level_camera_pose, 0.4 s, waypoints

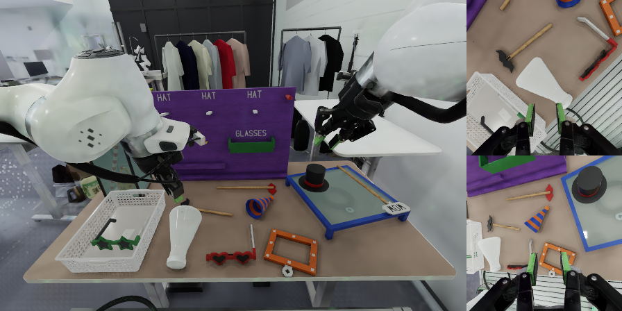R 227 234 479, -26 87 42, 96 29 -2, 32. L -168 339 422, 9 96 25, 66 13 -74, 30. Camera 558, -2 48 88, 100 4 0
R557558370474587542596529498032 L458585355509596525566513426030

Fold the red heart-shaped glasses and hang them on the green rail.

R553560368462583542590543498032 L476602347505600508527506404030
